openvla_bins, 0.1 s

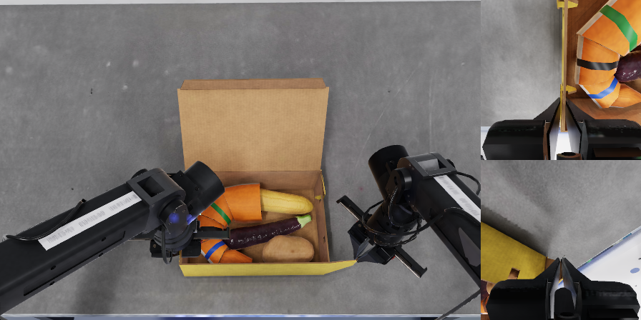R 208 170 793, -21 62 76, 65 67 -37, 2. L -102 159 797, 1 46 89, 100 -1 -1, 5. Camera 848, -1 -46 -89

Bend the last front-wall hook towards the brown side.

128 127 129 128 121 116 0 128 128 128 128 128 128 0
